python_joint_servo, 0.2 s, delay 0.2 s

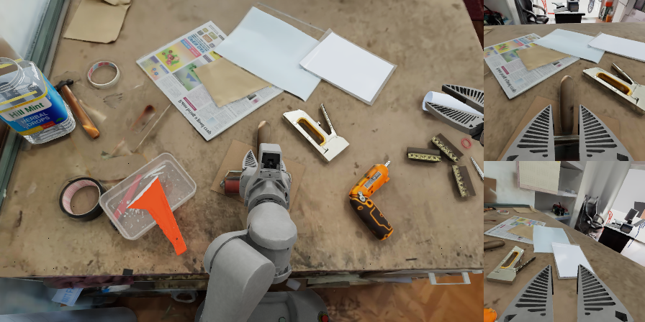R joints -56 -37 26 -105 7 -26 60, 602 -352 184, 76 49 -42, 61 -76 23, 46. L joints 54 -1 23 -129 -33 74 46, 535 37 54, 74 -8 -67, -11 -99 0, 47. Camera 218 128 762, 40 -5 -92, -6 -100 3
right.servo_j([-0.971, -0.639, 0.459, -1.837, 0.126, -0.460, 1.046])
right.gripper.move(0.046)
left.servo_j([0.941, -0.014, 0.402, -2.260, -0.583, 1.297, 0.802])
left.gripper.move(0.047)

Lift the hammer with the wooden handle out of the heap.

right.gripper.move(0.047)
left.servo_j([0.980, 0.055, 0.322, -2.342, -0.543, 1.175, 0.800])
left.gripper.move(0.039)
